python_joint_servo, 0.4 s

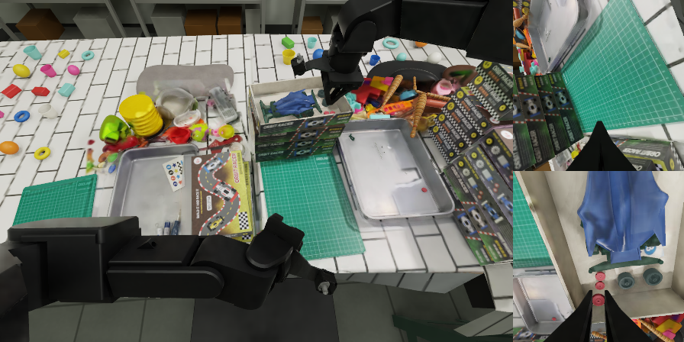R joints -81 25 100 -61 -70 52 64, 635 -151 189, -1 1 -100, 100 2 -1, 12. L joints 28 -24 -88 120 -18 -22 -66, 341 -48 112, 55 -47 -69, -63 31 -71, 0. Torso joints 12. Base. Camera 220 23 580, 49 0 -87, 0 -100 -1
right.servo_j([-1.416, 0.439, 1.744, -1.064, -1.213, 0.901, 1.115])
right.gripper.move(0.012)
left.servo_j([0.487, -0.411, -1.533, 2.086, -0.312, -0.382, -1.145])
left.gripper.move(0.000)
torso.move(0.012)
base.move(0.000, 0.000, 0.000)

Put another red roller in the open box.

right.servo_j([-1.379, 0.425, 1.745, -1.032, -1.163, 0.901, 1.070])
right.gripper.move(0.005)
